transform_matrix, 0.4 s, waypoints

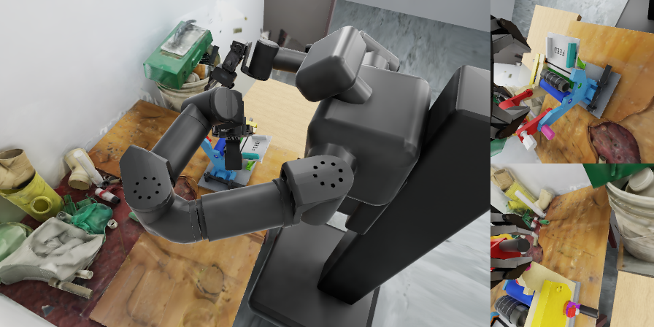R 484 -168 249, 33 48 -81, -91 -6 -41, 36. L 316 -14 293, 27 -44 -86, 88 48 2, 82. Camera -1 540 1028, 25 -52 -82, -90 -44 0
right matrix: 0.246 -0.911 0.331 0.484 -0.874 -0.061 0.483 -0.168 -0.420 -0.408 -0.811 0.249; gripper: 0.036
left matrix: -0.398 0.878 0.265 0.316 0.758 0.478 -0.444 -0.014 -0.517 0.024 -0.856 0.293; gripper: 0.082

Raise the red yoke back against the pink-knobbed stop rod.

right matrix: 0.244 -0.911 0.332 0.464 -0.874 -0.059 0.482 -0.199 -0.419 -0.408 -0.811 0.291; gripper: 0.039
left matrix: -0.399 0.878 0.266 0.317 0.757 0.479 -0.445 -0.014 -0.517 0.024 -0.855 0.293
